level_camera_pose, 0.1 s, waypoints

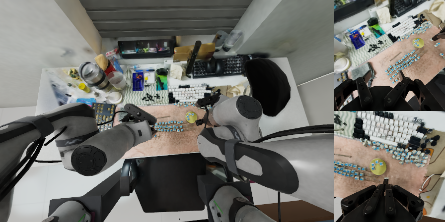R 223 648 86, -2 100 2, 96 1 28, 3. L -80 592 73, 22 91 34, 86 -1 -52, 88. Camera 714, 4 98 21, 100 -4 0
R556662272498600502596501528003 L480648268522591534586499448088

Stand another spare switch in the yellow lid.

R549664277500600500587500549000 L480648268522591535585499447088
